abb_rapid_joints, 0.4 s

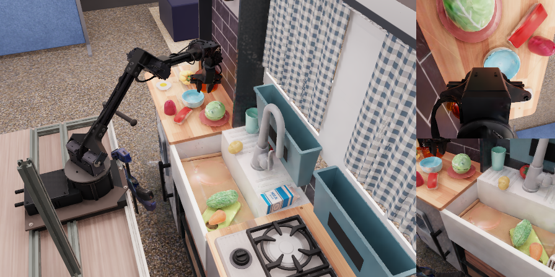R joints 32 52 -41 12 79 129, 382 279 56, -12 15 -98, -98 16 15, 23. Camera 55 -650 742, 25 69 -68, 94 -34 0
MoveAbsJ [32.0,52.5,-40.6,11.7,79.2,129.2], vmax, fine, tool0;
g_MoveTo 22.8;

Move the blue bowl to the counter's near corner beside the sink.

MoveAbsJ [31.7,52.5,-39.9,11.5,78.6,129.9], vmax, fine, tool0;
g_MoveTo 22.4;
